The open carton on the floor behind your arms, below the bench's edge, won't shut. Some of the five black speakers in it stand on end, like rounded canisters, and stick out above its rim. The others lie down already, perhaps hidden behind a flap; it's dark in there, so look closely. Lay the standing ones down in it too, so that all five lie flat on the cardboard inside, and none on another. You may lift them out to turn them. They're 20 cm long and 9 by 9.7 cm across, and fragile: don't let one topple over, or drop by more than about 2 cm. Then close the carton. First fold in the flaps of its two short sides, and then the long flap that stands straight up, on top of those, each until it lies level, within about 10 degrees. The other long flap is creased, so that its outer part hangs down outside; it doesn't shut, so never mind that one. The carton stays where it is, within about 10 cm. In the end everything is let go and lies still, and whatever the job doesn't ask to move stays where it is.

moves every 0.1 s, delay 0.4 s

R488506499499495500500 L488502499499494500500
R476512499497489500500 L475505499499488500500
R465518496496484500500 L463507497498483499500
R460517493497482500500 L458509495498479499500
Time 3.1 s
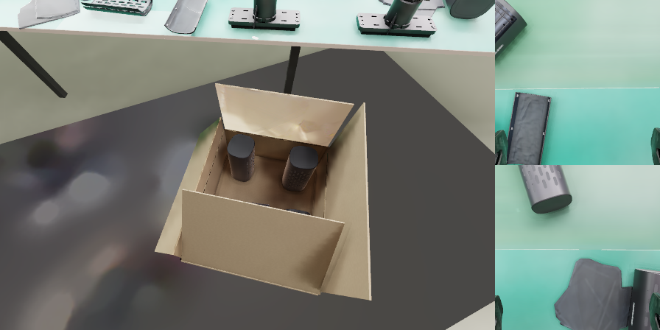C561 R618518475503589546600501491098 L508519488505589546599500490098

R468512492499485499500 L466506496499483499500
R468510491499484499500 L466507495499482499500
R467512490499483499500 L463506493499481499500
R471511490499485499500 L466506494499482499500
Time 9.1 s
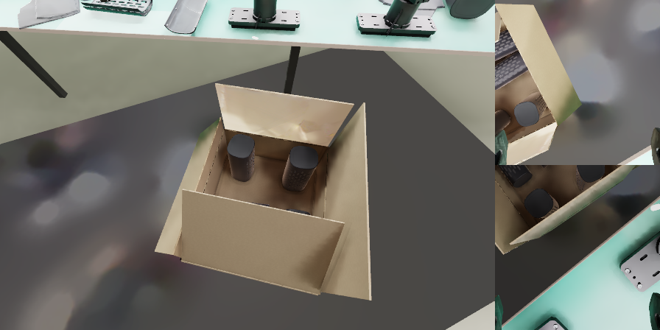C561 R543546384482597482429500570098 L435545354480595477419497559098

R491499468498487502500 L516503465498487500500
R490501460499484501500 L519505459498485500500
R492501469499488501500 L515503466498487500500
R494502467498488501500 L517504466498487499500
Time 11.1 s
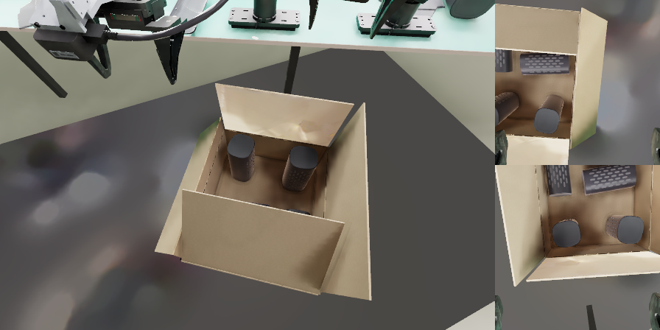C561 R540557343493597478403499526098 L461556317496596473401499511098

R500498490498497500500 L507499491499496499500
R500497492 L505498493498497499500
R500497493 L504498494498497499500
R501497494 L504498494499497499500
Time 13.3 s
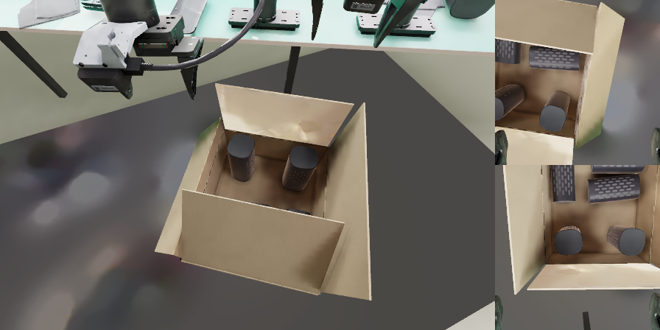C561 R540557339494597475402500521098 L468567317503598480400504505098

L505529516503508504500
L504529515503508505500
L504530515503508505500
L504532516504508505500
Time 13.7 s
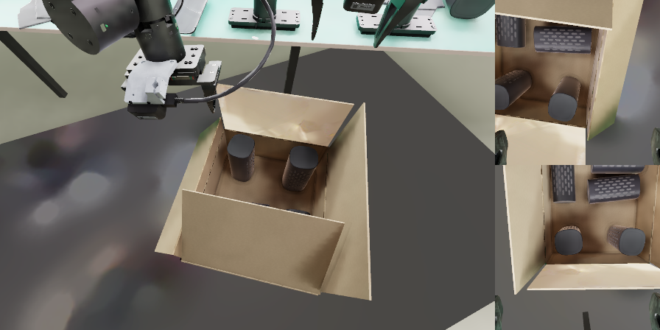C561 R540557339494597475402500521098 L473580322506599488401507508098

L504535517505507504500
L504538518506507504500
L505543520507507504500
L507547522509508503500
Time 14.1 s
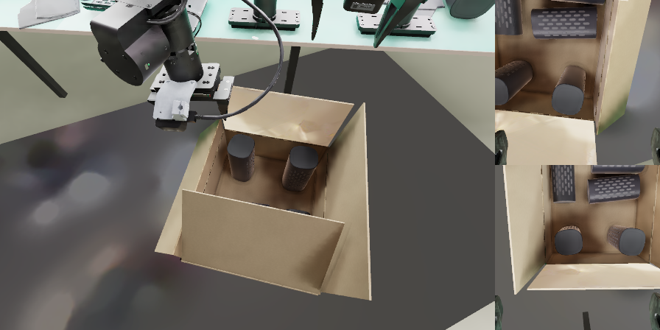C561 R540557339494597475402500521098 L477591327507600493401507513098

L508547523509508503500
L507546522509508503500
L507545523509507503500
L507545523509507503500
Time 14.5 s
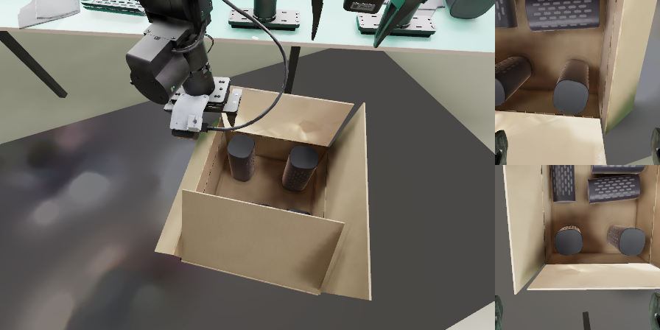C561 R540557339494597475402500521098 L480602331507600498402507517098

L507545525509507503500
L508544526509507503500
L508543526509507503500
L508543526509507503500
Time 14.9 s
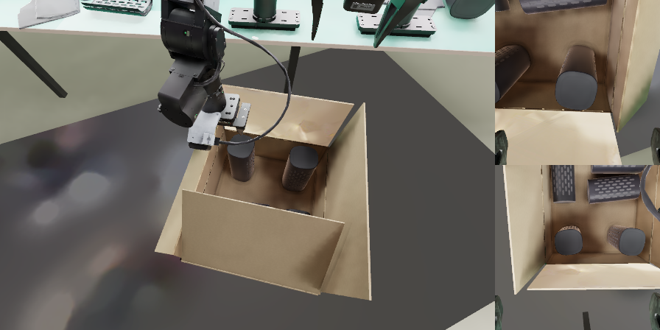C561 R540557339494597475402500521098 L484615336509599506403507522098

L508543527509507503500
L508543528510507503500
L509540528510506503500
L508535526509505503500
